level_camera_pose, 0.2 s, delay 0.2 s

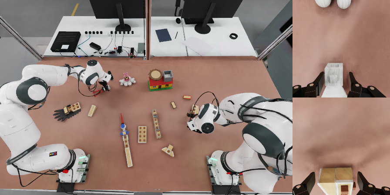R 399 1028 337, 16 86 48, -94 -1 33, 83. L -376 1026 607, 2 100 1, 42 0 -91, 50. Camera 1046, -1 90 44, 100 1 0
R600757334516586548406499533083 L406756402502600501542500409050

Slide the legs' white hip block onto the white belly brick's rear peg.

R600758334517586547406500533083 L406757403501600501542500409051
